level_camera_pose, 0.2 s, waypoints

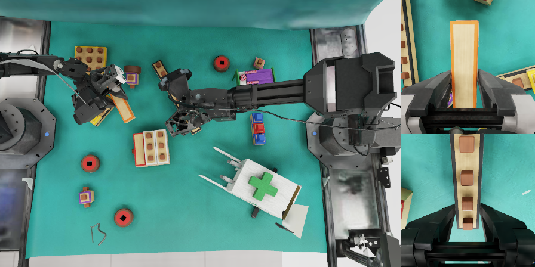R 14 799 178, 0 100 0, 86 0 51, 31. L -195 757 235, 48 87 -12, -80 37 -47, 30. Camera 826, 5 98 18, 100 -5 0
R504700294500600500586500551031 L451689309548587488420537453030

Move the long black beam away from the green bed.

R502701294500600500586500550000 L451689309548587488420537453000
